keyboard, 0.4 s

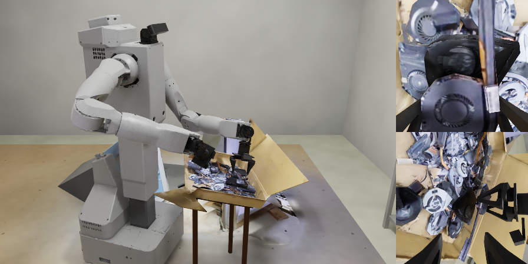R 51 694 1495, 33 69 65, 54 -70 47, 44. L 217 813 1628, -16 95 -28, -98 -18 -6, 74. Camera 914, 0 34 94, 100 0 0

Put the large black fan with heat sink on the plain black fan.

L> d2 f15 q1 x41
